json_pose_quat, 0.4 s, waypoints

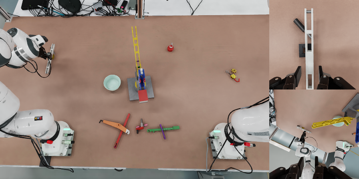R 573 -119 527, -17 80 -58, -84 -43 -34, 27. L 534 691 58, 20 0 -98, -11 -99 -2, 40. Camera -124 9 1060, 38 3 -93, 2 -100 -3
{"right": {"position": [0.573, -0.119, 0.527], "rotation": [0.359, -0.795, 0.398, 0.286], "gripper": 0.027}, "left": {"position": [0.534, 0.691, 0.058], "rotation": [0.006, -0.993, 0.057, -0.101], "gripper": 0.040}}

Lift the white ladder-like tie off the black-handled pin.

{"right": {"rotation": [0.360, -0.794, 0.398, 0.286], "gripper": 0.028}, "left": {"position": [0.549, 0.693, 0.038], "rotation": [-0.002, -0.993, 0.058, -0.104]}}
